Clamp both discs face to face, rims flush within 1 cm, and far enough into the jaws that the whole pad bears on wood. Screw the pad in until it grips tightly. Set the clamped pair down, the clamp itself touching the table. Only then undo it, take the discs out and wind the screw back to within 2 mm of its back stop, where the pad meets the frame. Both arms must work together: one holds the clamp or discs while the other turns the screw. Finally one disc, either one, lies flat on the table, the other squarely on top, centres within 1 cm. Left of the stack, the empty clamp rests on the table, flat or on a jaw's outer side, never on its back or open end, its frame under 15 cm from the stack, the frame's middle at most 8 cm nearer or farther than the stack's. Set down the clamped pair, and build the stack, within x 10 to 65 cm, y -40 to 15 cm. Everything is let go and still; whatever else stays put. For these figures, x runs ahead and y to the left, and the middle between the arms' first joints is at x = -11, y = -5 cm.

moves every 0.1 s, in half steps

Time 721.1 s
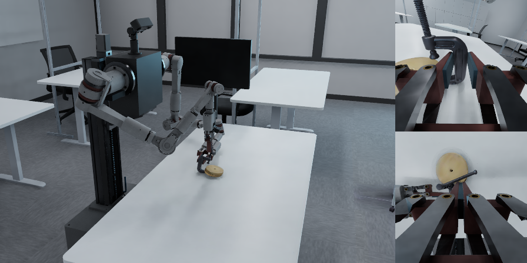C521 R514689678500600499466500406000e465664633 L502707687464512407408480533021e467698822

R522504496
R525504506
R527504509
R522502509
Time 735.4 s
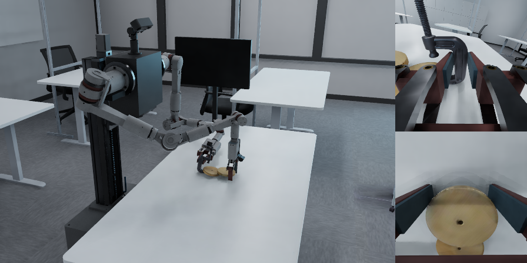C521 R543724674499600500465499406077e468661635 L502707687464512407408481533021e467698822

R526500490499498496490
R513500495
R513502495499500496490
R523502492498500494490
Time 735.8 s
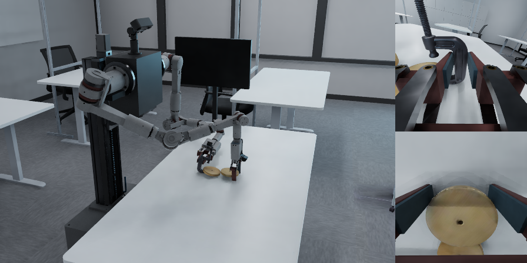C521 R548724672502600499465500406077e469660635 L502707687464512407408481533021e467698822

R526502490497500492490
R519500493
R506500498
R500502500e496504512
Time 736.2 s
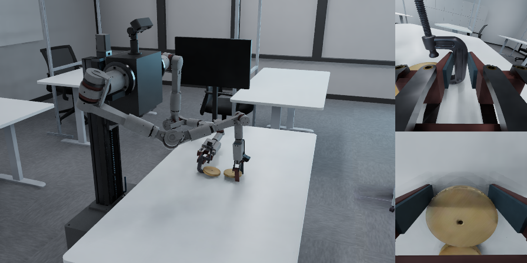C521 R551724671505600498465500406077e470659635 L502707687464512407408481533021e467698822

R500502500500500500514e495506510
R499502504
R500500500
hold
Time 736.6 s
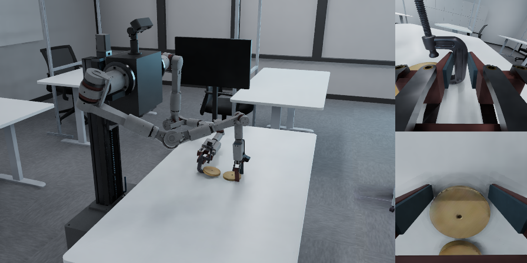C521 R551725671505600498466500406077e469659636 L502707687464512407408481533021e467698822

hold
R506498498
R512496498
R504486499501500502500
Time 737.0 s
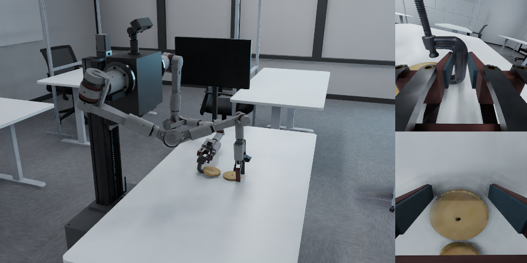C521 R552724670504600498465499406077e470658636 L502707687464512407408481533021e467698822

R496476501502500506500
R496472501
R496472501502500506500
R496476501502500506500
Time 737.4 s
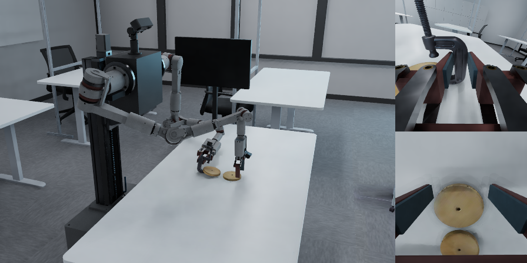C521 R551719671500600499465499406077e472655637 L502707687464512407408481533021e467698822

R489482506501500504500
R478490510
R476492509501500504500
R476494509
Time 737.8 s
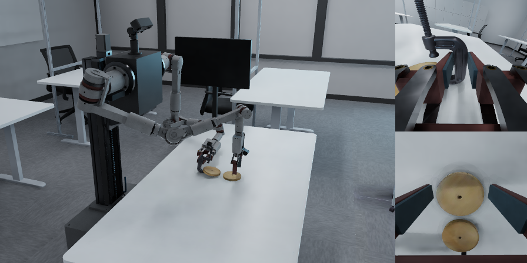C521 R547716673498600500466499406077e472655637 L502707687464512407408481533021e467698822

R477492508501500504500e491512510
R476496509
R475500513503500503500
R476502509501500504500
